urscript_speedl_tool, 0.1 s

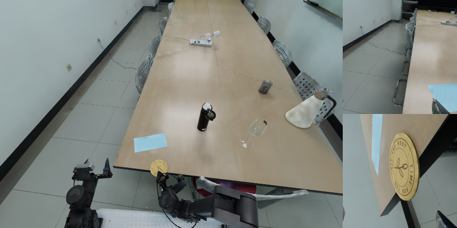R -45 816 270, -39 42 82, 22 91 -36, 86. L -347 700 317, -4 3 100, 100 -3 4, 87. Camera 860, 1 75 66, 100 -1 0

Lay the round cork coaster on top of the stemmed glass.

speedl(in_tool([0.000, 0.075, 0.024, 0.39, 0.00, 0.04]), a=5) # right
rq_move(2) # right
speedl(in_tool([0.000, 0.000, 0.000, 0.00, 0.00, 0.00]), a=5) # left
rq_move(0) # left
